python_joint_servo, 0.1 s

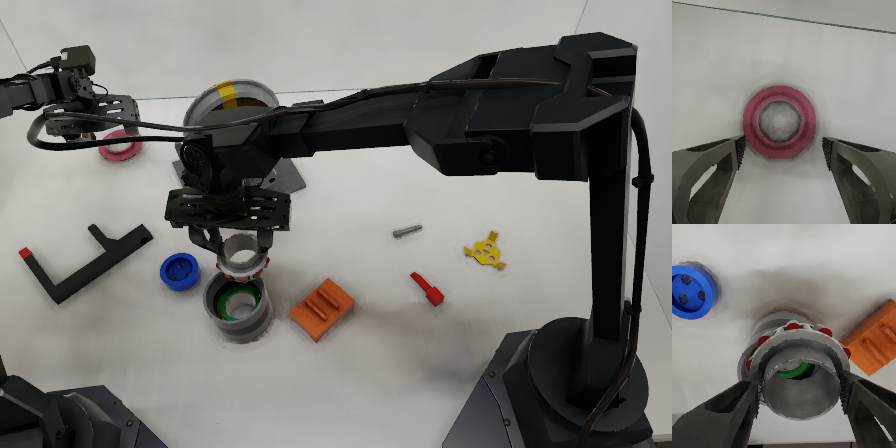R joints 56 24 4 -1 61 67, 243 81 149, 0 2 -100, -18 -98 -2, 49. L joints 4 42 -8 0 28 -2, 590 325 62, 45 4 -89, 6 -100 -1, 67. Camera -119 -3 715, 56 -8 -83, -15 -99 -1
right.servo_j([0.978, 0.425, 0.070, -0.011, 1.072, 1.169])
right.gripper.move(0.049)
left.servo_j([0.063, 0.732, -0.137, 0.004, 0.492, -0.028])
left.gripper.move(0.067)

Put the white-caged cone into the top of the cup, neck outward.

right.servo_j([1.026, 0.447, 0.050, -0.014, 1.089, 1.260])
right.gripper.move(0.007)
